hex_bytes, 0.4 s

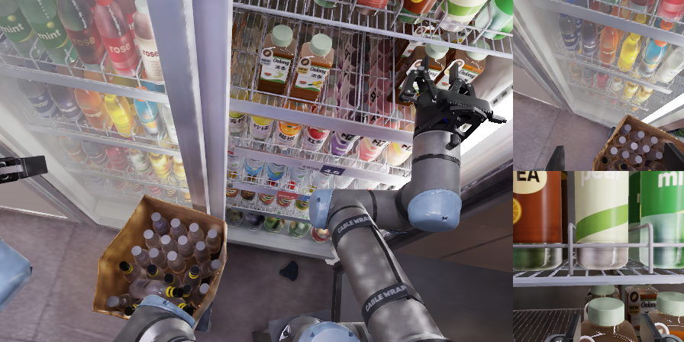R 404 521 468, 22 -3 97, 97 1 -22, 55. L -342 555 233, -9 87 48, 98 -1 21, 88. Camera 695, 9 91 40, 100 -9 0

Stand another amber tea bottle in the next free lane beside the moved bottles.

7FD7F68A87F48147F85F8800800800800800800000
